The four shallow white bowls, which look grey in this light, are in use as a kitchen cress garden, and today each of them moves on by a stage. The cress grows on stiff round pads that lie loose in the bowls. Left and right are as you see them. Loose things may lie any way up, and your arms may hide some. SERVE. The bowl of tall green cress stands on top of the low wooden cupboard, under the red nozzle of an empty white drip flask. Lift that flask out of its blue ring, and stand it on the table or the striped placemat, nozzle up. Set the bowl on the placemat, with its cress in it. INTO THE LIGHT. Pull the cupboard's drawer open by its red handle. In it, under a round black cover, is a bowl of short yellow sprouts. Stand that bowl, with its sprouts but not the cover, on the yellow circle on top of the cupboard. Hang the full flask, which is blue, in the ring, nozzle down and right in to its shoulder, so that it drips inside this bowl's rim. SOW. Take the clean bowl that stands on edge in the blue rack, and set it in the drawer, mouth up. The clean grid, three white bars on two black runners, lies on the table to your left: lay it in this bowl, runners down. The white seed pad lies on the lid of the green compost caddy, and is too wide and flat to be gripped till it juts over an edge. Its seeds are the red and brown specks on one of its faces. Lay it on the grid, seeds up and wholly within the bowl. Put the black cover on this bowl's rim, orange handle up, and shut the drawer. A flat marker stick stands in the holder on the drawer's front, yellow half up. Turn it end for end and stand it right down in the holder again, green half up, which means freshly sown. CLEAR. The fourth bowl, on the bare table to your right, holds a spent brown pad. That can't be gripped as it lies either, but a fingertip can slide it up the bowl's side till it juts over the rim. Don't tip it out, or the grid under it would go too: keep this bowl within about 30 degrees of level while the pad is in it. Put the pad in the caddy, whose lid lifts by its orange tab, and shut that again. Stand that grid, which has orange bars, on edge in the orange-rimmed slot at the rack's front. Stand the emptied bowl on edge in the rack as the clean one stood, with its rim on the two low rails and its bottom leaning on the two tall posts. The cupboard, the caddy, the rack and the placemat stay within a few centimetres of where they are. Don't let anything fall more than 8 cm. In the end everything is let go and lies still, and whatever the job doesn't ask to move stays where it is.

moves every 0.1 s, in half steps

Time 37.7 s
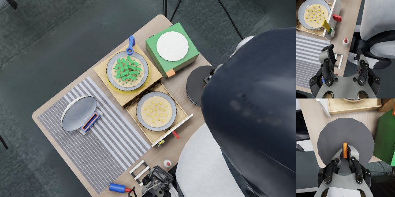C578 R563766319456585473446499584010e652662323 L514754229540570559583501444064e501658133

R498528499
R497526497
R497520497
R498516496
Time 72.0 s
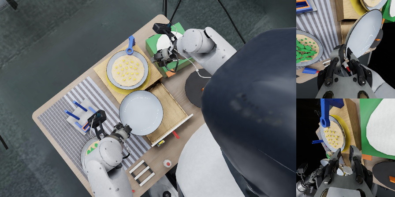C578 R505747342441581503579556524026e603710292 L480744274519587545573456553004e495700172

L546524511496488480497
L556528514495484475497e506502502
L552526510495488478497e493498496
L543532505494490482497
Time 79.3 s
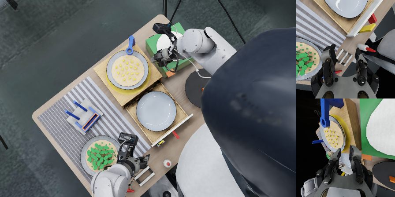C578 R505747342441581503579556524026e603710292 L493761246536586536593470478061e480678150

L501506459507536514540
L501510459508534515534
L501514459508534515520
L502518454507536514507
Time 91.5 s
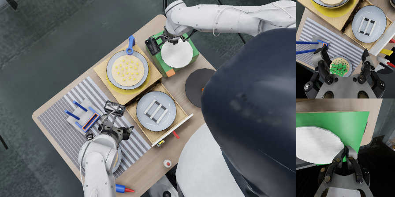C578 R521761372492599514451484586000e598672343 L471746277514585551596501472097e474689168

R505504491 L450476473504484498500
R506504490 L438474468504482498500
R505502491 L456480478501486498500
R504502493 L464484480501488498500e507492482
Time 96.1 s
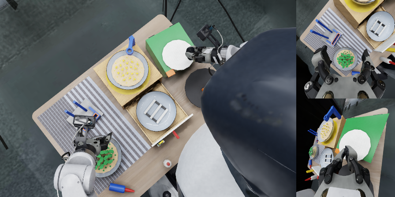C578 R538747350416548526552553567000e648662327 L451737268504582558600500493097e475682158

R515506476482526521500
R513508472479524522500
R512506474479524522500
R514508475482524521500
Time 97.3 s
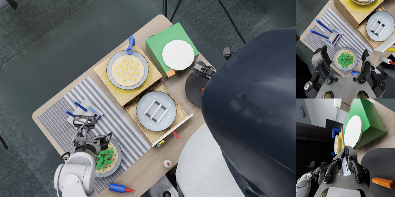C578 R547750339423527557538592509004e649676317 L451737268504582558600500493097e475682158

R509516484481526523534e497540461
R505520488482526521526e494544458
R502524494482526521507
R498516499488514514500
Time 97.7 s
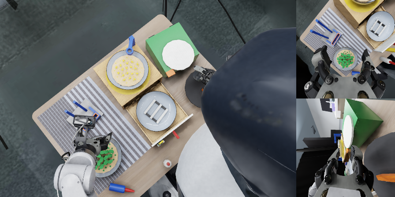C578 R549754337429524566525596492033e647683311 L451737268504582558600500493097e475682158

R496514502494508508500
R496512507495510506500
R494512508494510508500
R494510508495508509500
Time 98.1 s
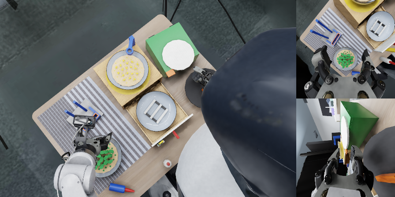C578 R549757337432524569520597486033e646687308 L451737268504582558600500493097e475682158

R494510508496508507500
R494512508496508507500
R494506508496508507500
R495502506
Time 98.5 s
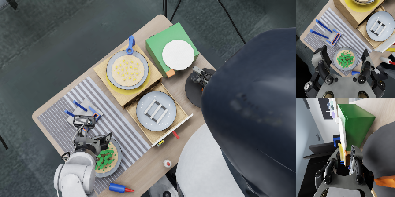C578 R548760338434524571516597482033e644689307 L451737268504582558600500493097e475682158

R496498505
R498496506
R498496506
R498496506
R496496505
R496496505
R496496505
R496496505
R496496505
R499498504
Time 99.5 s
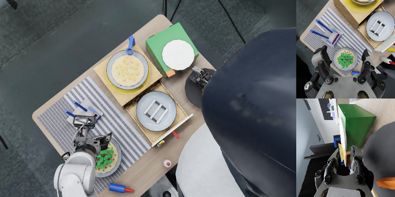C578 R548759338435523572515597482034e644689307 L451737268504582558600500493097e475682158

hold
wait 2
R490502512
R482506521
R481506523
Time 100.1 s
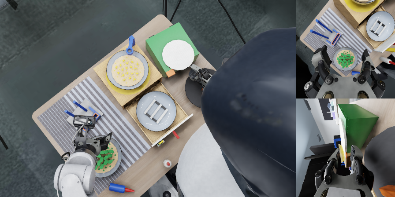C578 R546760341435523572515597482034e642690307 L451737268504582558600500493097e475682158

R483506517
R486504514
R488504511
R490504512
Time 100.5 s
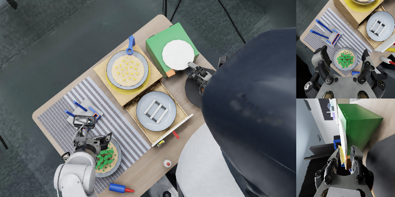C578 R543761344435523572515597482034e641692308 L451737268504582558600500493097e475682158

R491504511
R491502511
R492502506
R495502503500498500467
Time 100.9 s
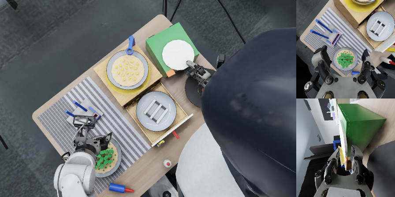C578 R541761345435523572515597482028e640692308 L451737268504582558600500493097e475682158

R499502502500498500467
R502502501500500500479
R503504500500500497491
R503504500500500497491
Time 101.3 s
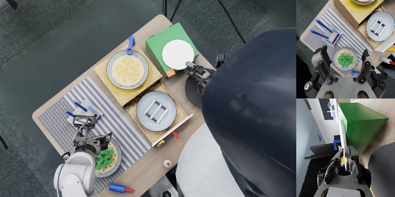C578 R541761345434522572514597483010e639692308 L451737268504582558600500493097e475682158

R503504500500500497491
R503504500
R503504500
R503504500
R503504500
R503504500
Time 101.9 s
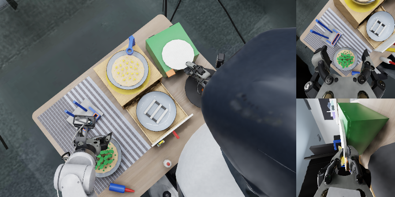C578 R541761346434523572515597483010e640692308 L451737268504582558600500493097e475682158

R503504500
R503504500
R503504500
R509470489504494495491
R516436482511488491491
R513440479519480487492
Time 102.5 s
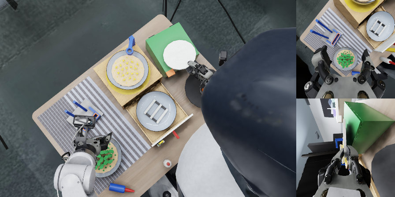C578 R542754344431522569520597489007e643687311 L451737268504582558600500493097e475682158

R507462485521476484494
R504474493523474483494
R499474492524474484494
R500474494524474484494
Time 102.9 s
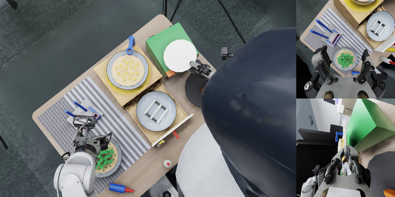C578 R543749342424521561532595507007e647681315 L451737268504582558600500493097e475682158

R498476493524474484494
R498476496524474484494
R497478495524474484494
R497478495526474485494
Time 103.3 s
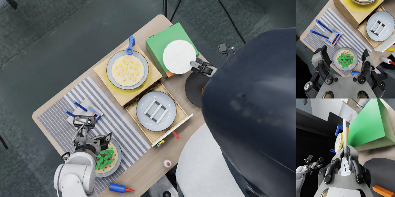C578 R542744341415521549540586533007e649673320 L451737268504582558600500493097e475682158

R497478492526474485494
R495480490526474485494
R495480490526474485494
R495482490527476486494
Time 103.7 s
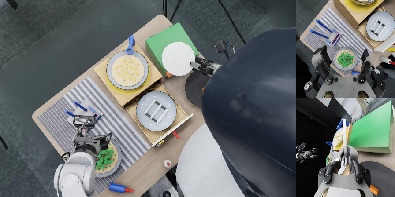C578 R541741339410523537541572555007e650667323 L451737268504582558600500493097e475682158

R493482489529476488494
R490484487529476488494
R489484488529476488494
R490486487528476489494
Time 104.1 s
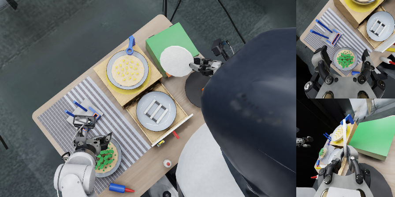C578 R540739336407525526536555575007e651663324 L451737268504582558600500493097e475682158

R490486487528476489494
R489488485530476489494
R487488484531476492494
R486490483529476493494
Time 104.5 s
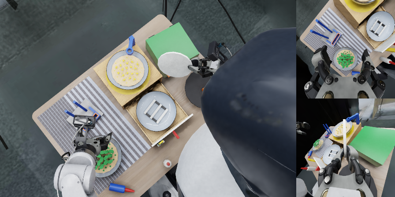C578 R537737333405528516526534590007e651661326 L451737268504582558600500493097e475682158

R486492483531478492494
R486492483531478492494
R486492480529476493494
R487494481529476496494
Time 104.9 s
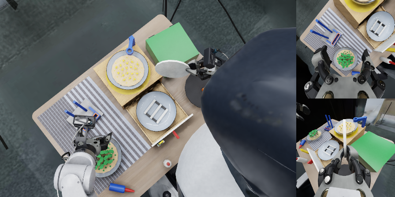C578 R535736330405531509514515598007e650660326 L451737268504582558600500493097e475682158

R487496481531476498494
R487498481531476498494
R484498481530476499494
R484498481530476499494
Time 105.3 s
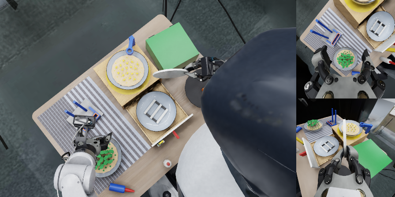C578 R533736326405532498494489599007e650660327 L451737268504582558600500493097e475682158

R486500480530476499494
R486500480528476501494
R486502480529474503494e497518495
R486502480529474503494e497518495
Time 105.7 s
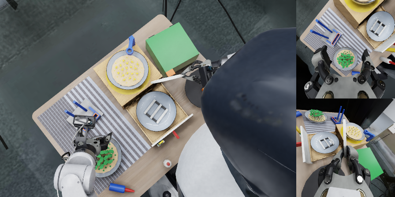C578 R530736322406532488477467592007e649662327 L451737268504582558600500493097e475682158

R487504481529476503494
R487506478529476503494
R484504479529474503494
R485504477527474505494
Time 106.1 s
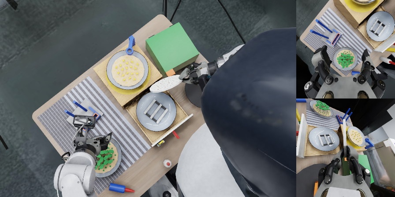C578 R528737319408534480465450579007e647665327 L451737268504582558600500493097e475682158

R484504479528474508494
R485508477528474508494
R484508476528476508494
R484508476528476511494
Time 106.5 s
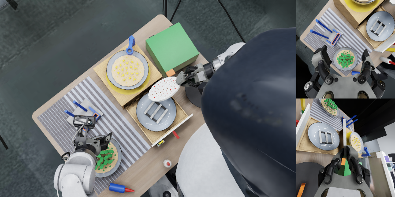C578 R526738314411534471455434560007e645668327 L451737268504582558600500493097e475682158

R483508477528474511494
R483510477528474511494
R483508477526476512494
R481510476525476514494
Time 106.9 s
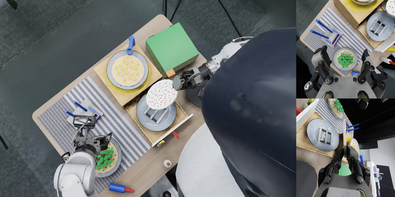C578 R523740310414534462453420536007e642672328 L451737268504582558600500493097e475682158

R481512476525474514494
R481512476525474514494
R481514476525476514494
R482516474524474515494
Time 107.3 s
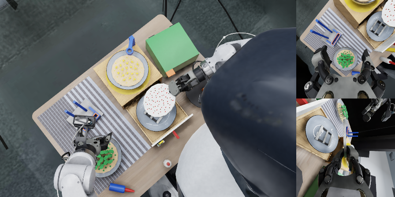C578 R520743305418533453457411512007e637677328 L451737268504582558600500493097e475682158

R482518474524474515494
R480526477527476515494
R481532476527474515494
R484546479519480511494
